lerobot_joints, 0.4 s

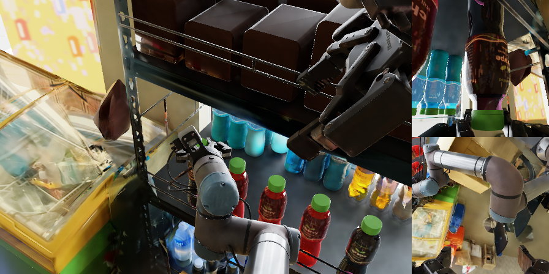R joints 114 -106 52 -72 -84 -12, 255 -17 739, 49 34 -80, -61 79 -4, 88. L joints 39 -40 71 -190 -69 -6, 758 -279 238, 83 -45 -33, 49 87 3, 42. Camera 65 233 965, 61 -47 -63, -61 -79 0
{"right_j1.pos": 113.8, "right_j2.pos": -106.0, "right_j3.pos": 52.1, "right_j4.pos": -71.7, "right_j5.pos": -83.7, "right_j6.pos": -11.6, "right_grip.pos": 100, "left_j1.pos": 38.6, "left_j2.pos": -39.6, "left_j3.pos": 71.3, "left_j4.pos": -190.1, "left_j5.pos": -68.5, "left_j6.pos": -6.0, "left_grip.pos": 47}

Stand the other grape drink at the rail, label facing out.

{"right_j1.pos": 113.8, "right_j2.pos": -106.0, "right_j3.pos": 52.1, "right_j4.pos": -71.7, "right_j5.pos": -83.7, "right_j6.pos": -11.6, "right_grip.pos": 100, "left_j1.pos": 36.8, "left_j2.pos": -39.4, "left_j3.pos": 71.8, "left_j4.pos": -189.8, "left_j5.pos": -60.9, "left_j6.pos": -9.4, "left_grip.pos": 31}
